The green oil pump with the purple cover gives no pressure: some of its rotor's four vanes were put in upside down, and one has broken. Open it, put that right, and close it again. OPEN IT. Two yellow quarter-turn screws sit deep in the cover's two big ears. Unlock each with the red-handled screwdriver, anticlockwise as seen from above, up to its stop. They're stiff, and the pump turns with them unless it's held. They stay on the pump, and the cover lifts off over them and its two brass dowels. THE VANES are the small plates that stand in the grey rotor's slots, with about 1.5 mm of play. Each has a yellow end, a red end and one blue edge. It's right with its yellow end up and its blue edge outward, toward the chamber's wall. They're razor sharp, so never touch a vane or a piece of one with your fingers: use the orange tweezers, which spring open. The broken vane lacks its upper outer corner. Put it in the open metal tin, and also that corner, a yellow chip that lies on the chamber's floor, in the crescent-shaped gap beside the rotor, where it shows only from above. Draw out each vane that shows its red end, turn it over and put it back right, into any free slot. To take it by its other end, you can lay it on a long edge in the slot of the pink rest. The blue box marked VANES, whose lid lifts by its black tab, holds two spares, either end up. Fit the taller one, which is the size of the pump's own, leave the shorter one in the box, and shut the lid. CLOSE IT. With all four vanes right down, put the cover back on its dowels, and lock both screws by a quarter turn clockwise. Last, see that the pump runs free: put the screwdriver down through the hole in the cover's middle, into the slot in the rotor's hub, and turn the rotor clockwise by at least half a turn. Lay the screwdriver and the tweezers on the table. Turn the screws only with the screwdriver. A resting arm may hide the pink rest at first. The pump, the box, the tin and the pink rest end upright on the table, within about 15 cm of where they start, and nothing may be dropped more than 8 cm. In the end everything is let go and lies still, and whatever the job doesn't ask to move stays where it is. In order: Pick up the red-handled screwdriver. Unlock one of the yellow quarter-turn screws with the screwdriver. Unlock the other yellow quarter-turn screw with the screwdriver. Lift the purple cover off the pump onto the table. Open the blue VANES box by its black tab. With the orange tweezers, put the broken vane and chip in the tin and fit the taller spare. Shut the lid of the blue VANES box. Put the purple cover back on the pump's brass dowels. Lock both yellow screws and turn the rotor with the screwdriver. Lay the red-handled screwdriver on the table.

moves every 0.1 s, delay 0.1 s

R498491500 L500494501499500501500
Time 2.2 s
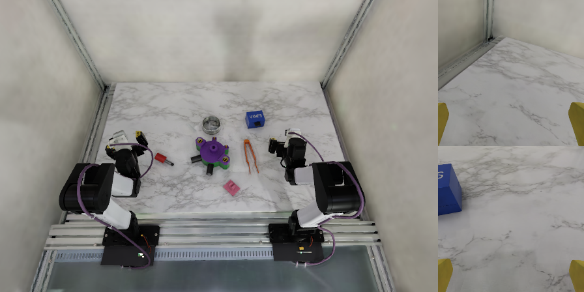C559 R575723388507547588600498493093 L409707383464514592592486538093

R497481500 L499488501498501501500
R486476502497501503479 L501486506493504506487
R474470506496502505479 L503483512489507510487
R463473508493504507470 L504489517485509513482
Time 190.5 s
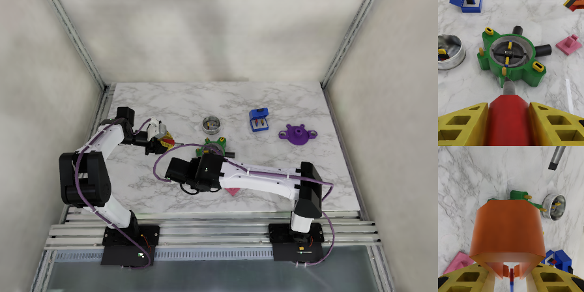C559 R487692338491582557493442581024 L460701370587548514516500401030

R513512475488479478490
R514513475488479478490
R515513474487479478490
R517513473487479478490
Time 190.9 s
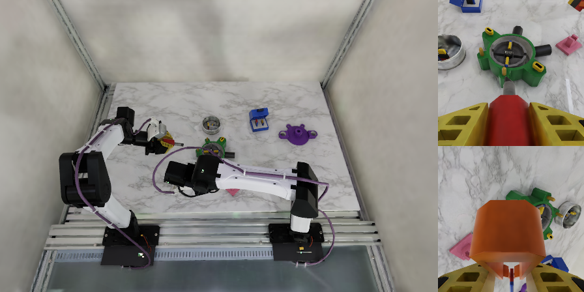C559 R489695332497588548468454583024 L460701370587548514516500401030

R518512472486479478490
R520512472486479478490
R522512472485478479490
R523518473485479479490
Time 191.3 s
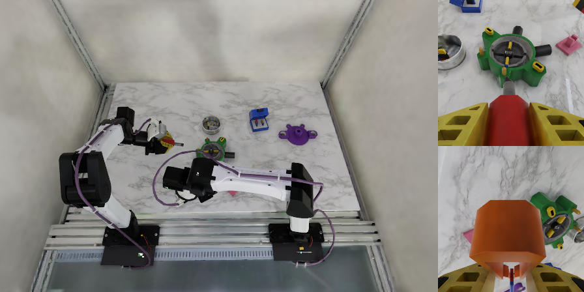C559 R492699326505592538447470579024 L460701370587548514516500401030

R523524473485480479490
R521522479488485483490
R520526483491489485490
R518525487493493488490
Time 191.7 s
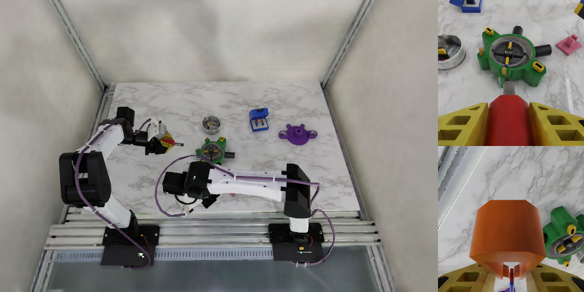C559 R495704322511595530433484573024 L460701370587548514516500401030

R514525490495495491490
R510524491496496493490
R507521492497497495490
R506518491497497495490
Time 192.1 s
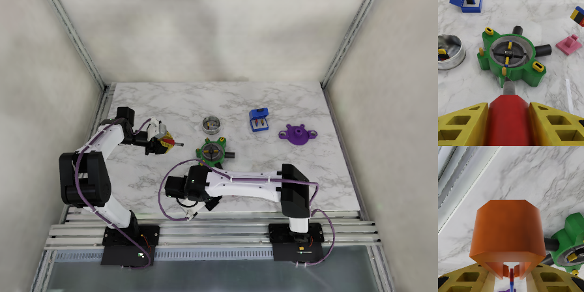C559 R497709321515594529431489571024 L460701370587548514516500401030

R506516491496497494490
R508516491496497493490
R509516490496497492490
R510515490496497492490
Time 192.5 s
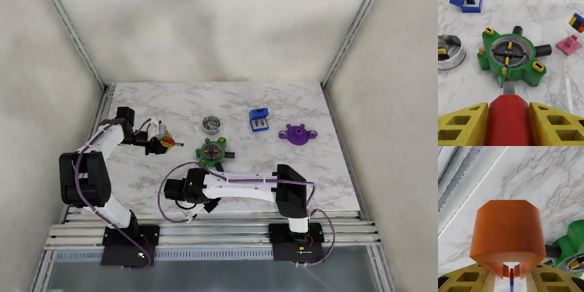C559 R496712321516594529430490571024 L460701370587548514516500401030

R510512490497497493490
R510510492497498494490
R510507493497498494490
R511507493497498494490
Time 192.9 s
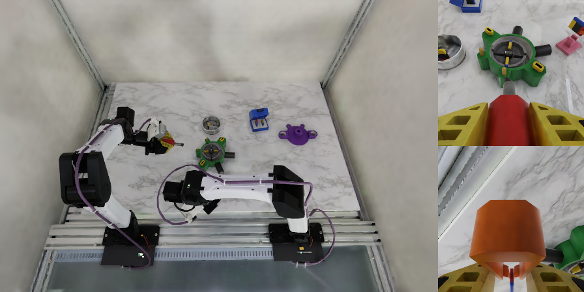C559 R496714320517594529429492570023 L460701370587548514516500401030

R511507493497498494490
R511506493497498495490
R510505494497498495490
R508503495498499496490
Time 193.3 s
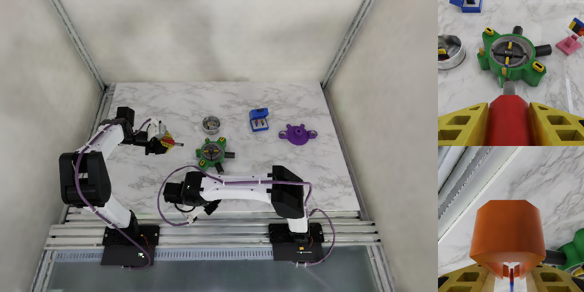C559 R497715319520594528428495570023 L460701370587548514516500401030

R505500497
R505500498
R505500499
R505500500
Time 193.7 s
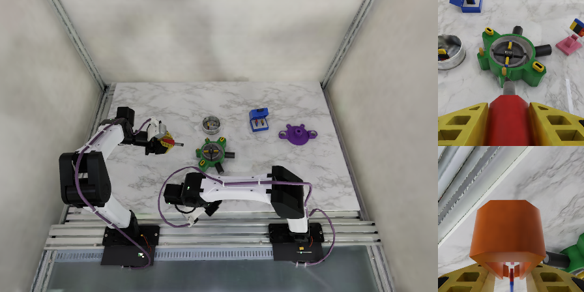C559 R498715318520594527428496569023 L460701370587548514516500401030

R503500500
R502500500
hold
hold
